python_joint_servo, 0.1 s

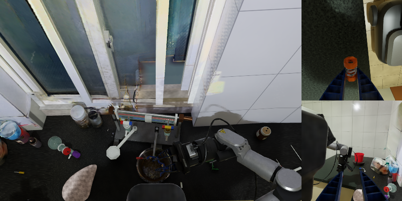R joints -57 -79 67 -109 -8 -66 -32, 242 -35 400, -30 94 15, 95 29 6, 30. L joints 61 45 38 -123 63 82 117, -28 499 61, -14 2 -99, -14 -99 0, 19. Camera 45 -24 1316, 45 1 -89, -1 -100 -2
right.servo_j([-1.001, -1.386, 1.170, -1.905, -0.145, -1.154, -0.552])
right.gripper.move(0.030)
left.servo_j([1.072, 0.779, 0.663, -2.154, 1.098, 1.433, 2.046])
left.gripper.move(0.019)

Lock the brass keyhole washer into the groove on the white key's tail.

left.servo_j([1.054, 0.789, 0.653, -2.159, 1.087, 1.423, 2.030])
left.gripper.move(0.000)
